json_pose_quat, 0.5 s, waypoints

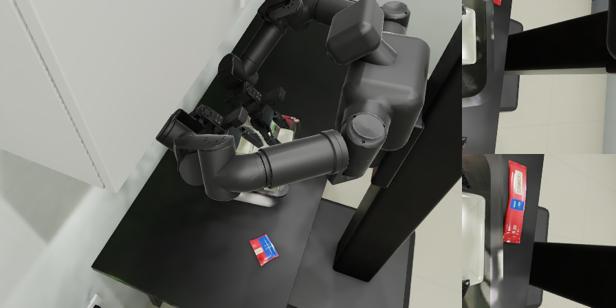R 201 -50 115, -70 -10 -71, -14 99 0, 84. L 228 144 218, -79 -11 -60, -14 99 0, 108. Camera 59 803 1167, 23 -55 -80, -92 -39 1
{"right": {"position": [0.201, -0.050, 0.115], "rotation": [0.379, 0.067, -0.922, 0.028], "gripper": 0.084}, "left": {"position": [0.228, 0.144, 0.218], "rotation": [0.445, 0.063, -0.893, 0.033], "gripper": 0.108}}

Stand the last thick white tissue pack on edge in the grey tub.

{"right": {"position": [0.201, -0.049, 0.108], "rotation": [0.379, 0.063, -0.923, 0.028], "gripper": 0.099}, "left": {"position": [0.227, 0.143, 0.217], "rotation": [0.448, 0.062, -0.891, 0.029]}}
